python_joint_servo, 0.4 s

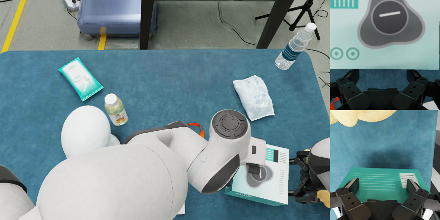R joints 2 -9 -34 -161 24 146 5, 316 -388 104, 7 31 -95, -98 21 -1, 85. L joints -29 19 -21 -129 -9 155 16, 349 -206 104, -5 -23 -97, -98 20 1, 85. Camera 198 -9 861, 40 1 -91, 3 -100 0
right.servo_j([0.030, -0.156, -0.585, -2.813, 0.413, 2.539, 0.087])
right.gripper.move(0.085)
left.servo_j([-0.505, 0.339, -0.373, -2.258, -0.158, 2.707, 0.271])
left.gripper.move(0.085)

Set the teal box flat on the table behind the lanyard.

right.servo_j([0.029, -0.188, -0.572, -2.829, 0.404, 2.518, 0.113])
left.servo_j([-0.484, 0.320, -0.395, -2.264, -0.185, 2.702, 0.301])
